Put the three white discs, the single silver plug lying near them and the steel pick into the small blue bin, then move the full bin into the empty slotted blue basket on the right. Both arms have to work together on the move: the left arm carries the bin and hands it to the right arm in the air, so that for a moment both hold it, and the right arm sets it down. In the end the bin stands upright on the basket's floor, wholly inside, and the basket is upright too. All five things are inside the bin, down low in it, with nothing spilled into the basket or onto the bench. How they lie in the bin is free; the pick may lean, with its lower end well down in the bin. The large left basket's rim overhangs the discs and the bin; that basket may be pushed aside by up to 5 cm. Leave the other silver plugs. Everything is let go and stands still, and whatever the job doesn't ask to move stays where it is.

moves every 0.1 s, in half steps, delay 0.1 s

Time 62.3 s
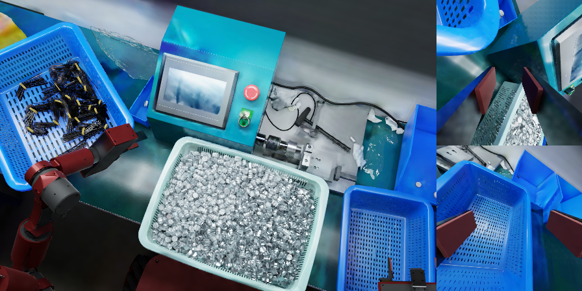C568 R613734273527561574593463497092e604738157 L448741352553564555567429519034e384746258

L499556468529524517500e475506399
L497554463529522517500e474500397
L495550461530522519500e475494399
L489548457531522521500e475488399
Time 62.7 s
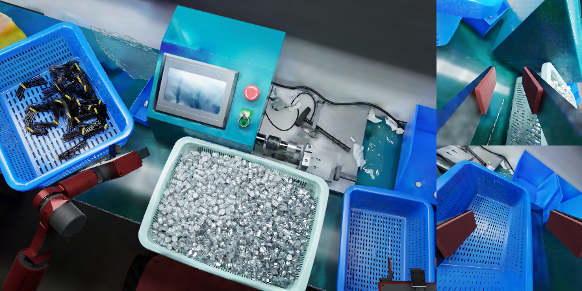C568 R613734273527561574593463497092e604738157 L448751346555559560576436493034e380746240

L489544455531520521500e476482400
L487540452531518523500e477478404
L485536450531518523500e478472406
L484532448529518522500e478470414
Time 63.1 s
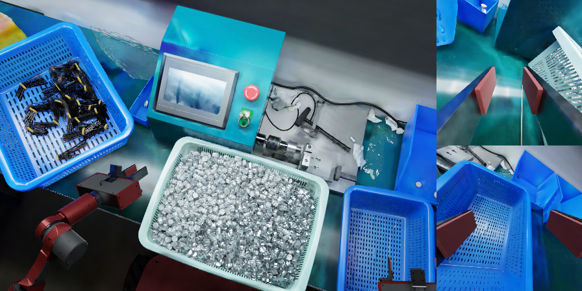C568 R613734273527561574593463497092e604738157 L446759337555552565583455467034e375743219

L484526448527516522500e481468422
L485522450526514520500e483466428
L485516452524512519500e484466436
L486514454520510521500e486468441
